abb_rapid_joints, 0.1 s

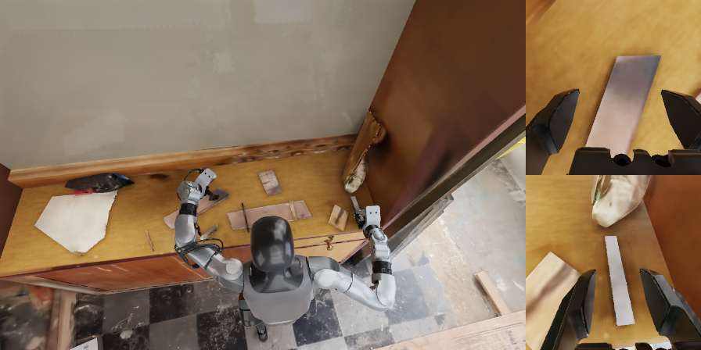R joints 31 -57 -38 -15 64 26 17, 229 -371 866, 85 -4 -53, -4 -100 0, 41. L joints -93 69 -74 33 -46 45 -57, 373 236 877, 34 -33 -88, -70 -71 -1, 80. Camera -130 32 1907, 48 -2 -88, -8 -100 -2
T_ROB_R: MoveAbsJ [30.8,-57.5,-38.0,-14.5,63.5,25.8,16.5], vmax, fine, tool0;
T_ROB_R: g_MoveTo 41.2;
T_ROB_L: MoveAbsJ [-93.5,69.3,-73.6,32.6,-45.9,45.4,-57.1], vmax, fine, tool0;
T_ROB_L: g_MoveTo 80.4;

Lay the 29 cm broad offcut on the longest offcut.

T_ROB_R: g_MoveTo 41.9;
T_ROB_L: MoveAbsJ [-95.0,71.1,-79.1,38.9,-37.5,35.5,-69.3], vmax, fine, tool0;
T_ROB_L: g_MoveTo 81.4;
